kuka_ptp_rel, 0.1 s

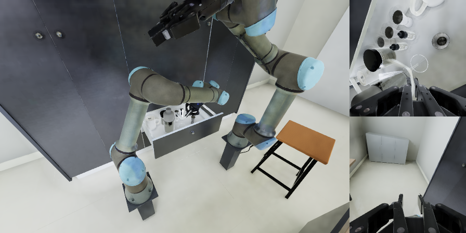R joints 174 -90 57 -117 -96 174, -39 233 760, 21 84 -50, 98 -14 16, 34. L joints 9 -63 83 -84 -71 -219, 302 -113 143, 26 46 -85, -65 -57 -51, 8. Camera -400 377 821, 68 -37 -63, -48 -88 0

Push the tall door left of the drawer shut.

R: GRIP(34.7)
L: PTP_REL {A1 -0.01, A2 0.08, A3 0.11, A4 -0.19, A5 -0.01, A6 -0.01}
L: GRIP(0.0)
